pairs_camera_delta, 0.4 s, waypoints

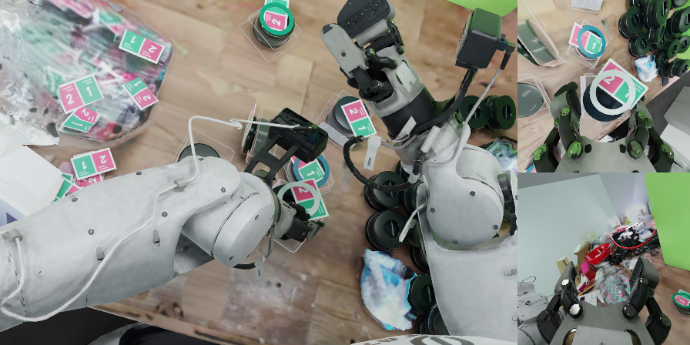R 85 -165 610, -59 -77 -23, 36 -51 78, 101. L 41 52 824, 35 6 93, 79 52 -33, 82. Camera 861, 27 -26 -92

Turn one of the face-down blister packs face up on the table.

R: rotation rx=+0.1 ry=+0.0 rz=+0.1 grip=+1 | L: position x=+7 y=+31 z=+26 rotation rx=+9.2 ry=-5.4 rz=+9.7 grip=-41
